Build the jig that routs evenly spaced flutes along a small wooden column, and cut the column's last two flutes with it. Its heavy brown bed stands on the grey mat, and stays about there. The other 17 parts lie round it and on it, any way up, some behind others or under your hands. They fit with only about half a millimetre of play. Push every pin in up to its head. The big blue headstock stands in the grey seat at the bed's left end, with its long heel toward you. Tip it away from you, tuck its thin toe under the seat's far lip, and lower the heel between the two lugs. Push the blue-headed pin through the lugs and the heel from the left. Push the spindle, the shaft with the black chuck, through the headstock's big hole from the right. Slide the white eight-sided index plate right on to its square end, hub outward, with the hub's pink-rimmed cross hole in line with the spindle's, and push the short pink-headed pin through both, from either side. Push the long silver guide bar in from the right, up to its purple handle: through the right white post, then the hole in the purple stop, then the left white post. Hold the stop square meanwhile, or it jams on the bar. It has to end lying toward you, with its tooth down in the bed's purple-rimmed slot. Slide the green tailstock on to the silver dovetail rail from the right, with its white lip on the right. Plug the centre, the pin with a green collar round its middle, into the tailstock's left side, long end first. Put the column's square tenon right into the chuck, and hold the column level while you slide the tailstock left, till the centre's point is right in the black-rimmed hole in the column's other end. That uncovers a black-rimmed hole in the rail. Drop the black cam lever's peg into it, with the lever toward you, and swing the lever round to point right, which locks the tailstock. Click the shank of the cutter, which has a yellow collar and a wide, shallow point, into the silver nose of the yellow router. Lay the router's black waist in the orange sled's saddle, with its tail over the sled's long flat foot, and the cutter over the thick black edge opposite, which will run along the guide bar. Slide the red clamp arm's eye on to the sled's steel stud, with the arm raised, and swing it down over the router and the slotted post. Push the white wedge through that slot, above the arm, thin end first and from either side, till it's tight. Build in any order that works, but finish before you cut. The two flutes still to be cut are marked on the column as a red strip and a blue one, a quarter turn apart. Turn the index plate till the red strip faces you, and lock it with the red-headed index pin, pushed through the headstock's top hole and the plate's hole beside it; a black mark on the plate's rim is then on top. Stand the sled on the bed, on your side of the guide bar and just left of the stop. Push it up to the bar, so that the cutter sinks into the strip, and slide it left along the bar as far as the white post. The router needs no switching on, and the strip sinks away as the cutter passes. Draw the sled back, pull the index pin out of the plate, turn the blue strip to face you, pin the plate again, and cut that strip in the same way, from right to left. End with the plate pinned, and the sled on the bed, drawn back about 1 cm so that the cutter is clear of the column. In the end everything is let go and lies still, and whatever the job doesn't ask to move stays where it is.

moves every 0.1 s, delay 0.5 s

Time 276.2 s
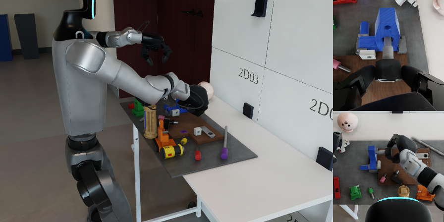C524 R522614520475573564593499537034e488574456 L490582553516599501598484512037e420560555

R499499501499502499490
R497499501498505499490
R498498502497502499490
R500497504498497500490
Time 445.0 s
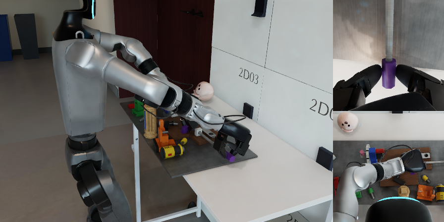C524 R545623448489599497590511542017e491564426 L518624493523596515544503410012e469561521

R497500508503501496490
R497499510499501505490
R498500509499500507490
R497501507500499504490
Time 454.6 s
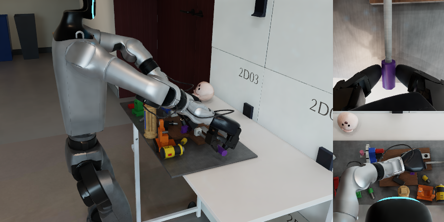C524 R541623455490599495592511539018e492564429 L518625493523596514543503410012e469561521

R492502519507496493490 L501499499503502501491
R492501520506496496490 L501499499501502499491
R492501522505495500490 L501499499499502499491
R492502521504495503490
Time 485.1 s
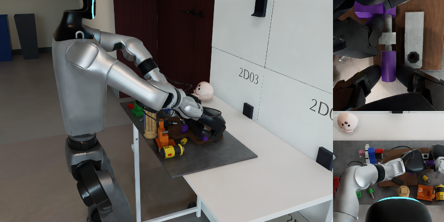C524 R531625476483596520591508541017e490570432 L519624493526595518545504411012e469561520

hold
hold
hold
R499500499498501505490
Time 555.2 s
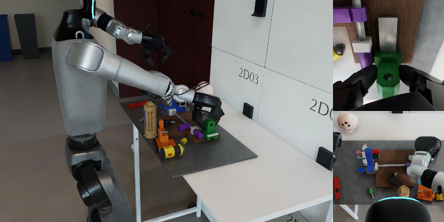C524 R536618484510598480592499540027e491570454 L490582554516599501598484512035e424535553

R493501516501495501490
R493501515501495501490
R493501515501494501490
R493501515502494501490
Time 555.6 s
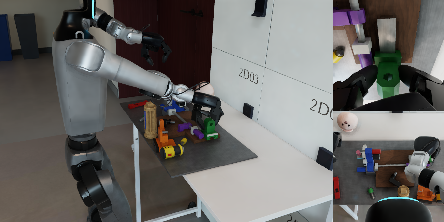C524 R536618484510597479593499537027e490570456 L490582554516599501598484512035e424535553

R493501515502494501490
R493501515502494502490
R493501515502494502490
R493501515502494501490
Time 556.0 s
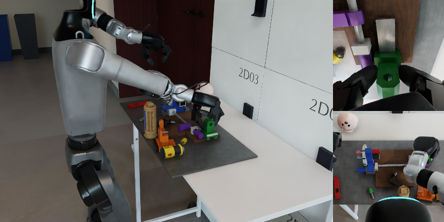C524 R536618484510597478594498535027e490570456 L490582554516599501598484512035e424535553

R493500515502494501490
R493500515502494501490
R493501515502494502490
R493501515502494502490
R493501514502494502490
R493501515502494501490
R496500509502493502490
R498501504503492502490
R499501501503491502490
R501501497502496500490
R500501499500497500490
R499500500500498500490
R499501502499499499490
R498501503498501499490
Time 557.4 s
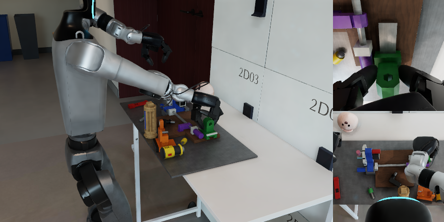C524 R535618486509598481591499541027e490570455 L490582554516599501598484512035e424535553

R498500503498503499490
R498500503500502500490
R499501502501501500490
R499500501502499501490
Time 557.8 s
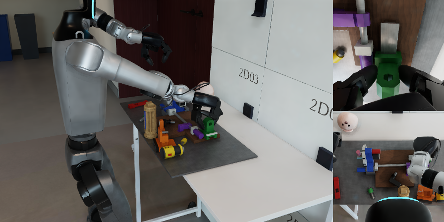C524 R535618486509598483590499544027e491569453 L490582554516599501598484512035e424535553

R499500502501499500490
R498500503499500499490
hold
hold
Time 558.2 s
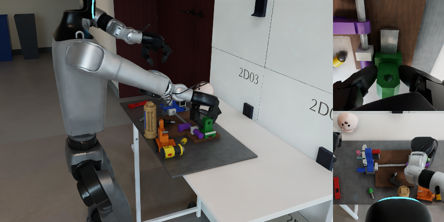C524 R534618488509598482590499543027e490570455 L490582554516599501598484512035e424535553

R501500498
R501500497
hold
hold
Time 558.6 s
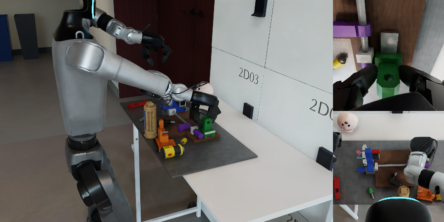C524 R533618489509598483590499544027e490570455 L490582554516599501598484512035e424535553

hold
hold
hold
hold
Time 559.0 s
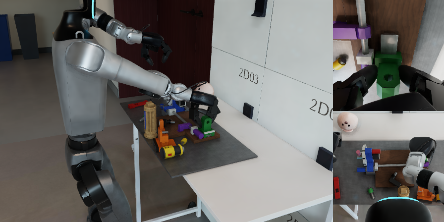C524 R533618489510598483590499544027e490570456 L490582554516599501598484512035e424535553

R500500501500499500490
R499500503
R498500505499499500490
R497500506498501500490
R497500507500502500490
R497500509
R496500510
R496500511502498501490
R497500508502497501490
R498500506502498501490
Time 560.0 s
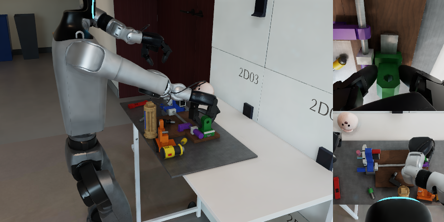C524 R533618489511597480591499542027e489570458 L490582554516599501598484512035e424535553

R497500507502498501490
R498500505
R498500505
R498500505
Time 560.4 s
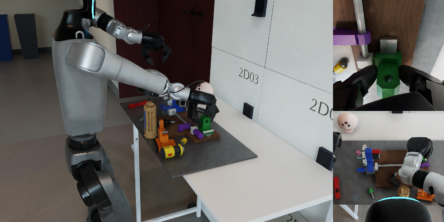C524 R533619491511597480591499542027e489570459 L490582554516599501598484512035e424535553

R499500503
R499500503
R499500502
hold
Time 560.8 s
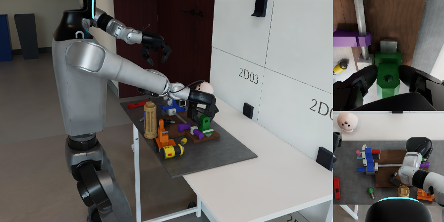C524 R532619491510598481590499543027e489570459 L490582554516599501598484512035e424535553

R499500503500498500490
R498500505
R497500506
R497500507498500500490
R497500507499501500490
R498500505500502500490
R499500503
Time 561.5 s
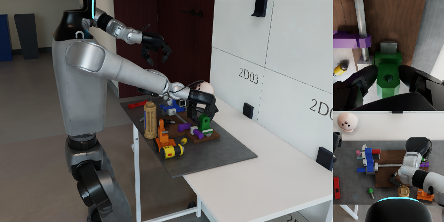C524 R532618492510598482590499543027e488570460 L490582554516599501598484512035e424535553

R499500503500500500490
hold
hold
hold
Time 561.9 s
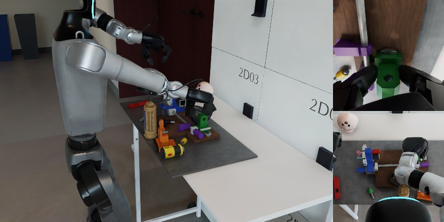C524 R531619495510598482590499543027e487570462 L490582554516599501598484512035e424535553

hold
hold
hold
R501500499499500500530
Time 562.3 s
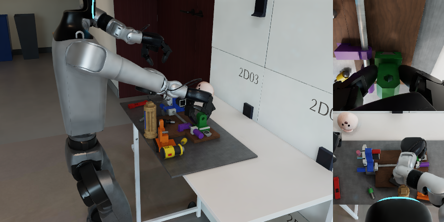C524 R530619496509598483590499543027e487570463 L490582554516599501598484512035e424535553

R501500499500500500530
R501500499500500500527
R503498498500501498517
R503498498500501498512
R502498498500501498509
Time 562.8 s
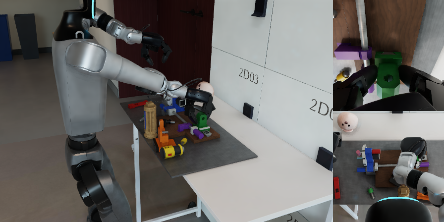C524 R530619496509598482590499544027e487570463 L490582554516599501598484512035e424535553

R502498499500501499507
R501499499500501499506
R501499500500500500505
R500499501500500500505
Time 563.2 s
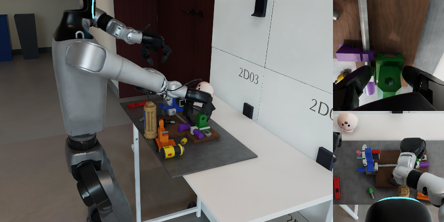C524 R530619497509598482589500545045e487570463 L490582554516599501598484512035e424535553

R503490495500500500505 L497511492498507502500
R507481489500500500505 L494523484497515504500
R505471483500498501505 L492531478496520505500
R500469482500497504505 L492532478495521505500
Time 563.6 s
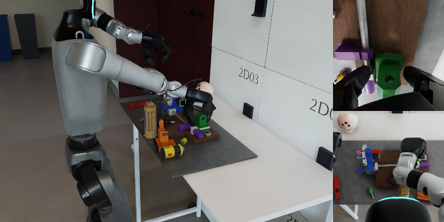C524 R530619496509598482590500544047e488569462 L490582554516599501598484512035e424535553

R496479488500497505505 L495521485497514504500
R492481489501496507505 L496518486497513504500
R491477485501496509505 L495519486497513504500
R493471480501496509505 L494522485496514504500
R490472482501495510505 L494523485496514504500
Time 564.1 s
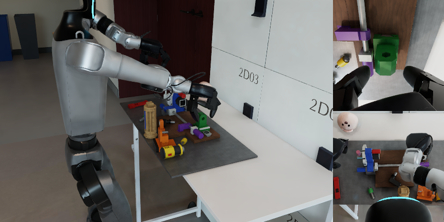C524 R533611491510598482590499543047e491565457 L488589549511599495599489497035e424536554

R490471482501494511505 L494523484496514504500
R491472482501495510505 L494522485496514504500
R490472483501494511505 L493522485496514504500
R490471482501494511505 L492523484496515505500
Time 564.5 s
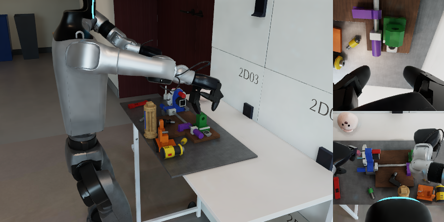C524 R533602485505598483589504546047e495556448 L487596543505599490598493481035e427538554

R492473483501495510505 L493522485497513504500
R492475485501495509505 L493521486497513504500
R493477486501495509505 L493520487497512504500
R494478487501496508505 L493519488496511504500
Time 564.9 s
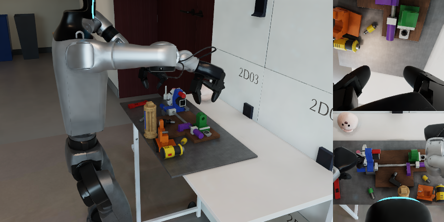C524 R531591478496599484586512550047e496546438 L485603538499599485593496464035e431541555

R495485491501496506505 L494515492497508503500
R497492496501498504505 L495513493497507503500
R498496499501499502505 L495512493498507503500
R499498502502500501505 L495511493498506503500
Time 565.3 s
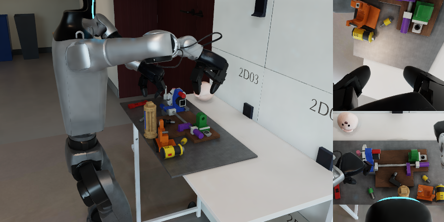C524 R529580470486598484581520555047e492537429 L483611531491598482585498447035e436545554

R500498502502501501505 L495510495498505503500
R499498502502501501505 L495509496498504503500
R500498501502501501505 L495508496498504503500
R500498501501500500505 L495508496499504502500
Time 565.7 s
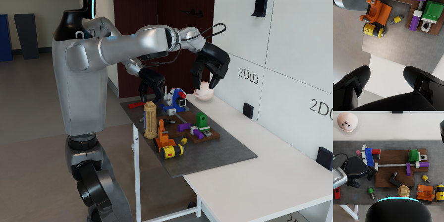C524 R528576467482597483578525557047e490535425 L482616528486597481579499438035e439548553

R500499501501500500505 L496508496499503502500
R500500500500500500505 L496506498
R500500500500500500505 L497503500
R500500500500500500505 L497502500
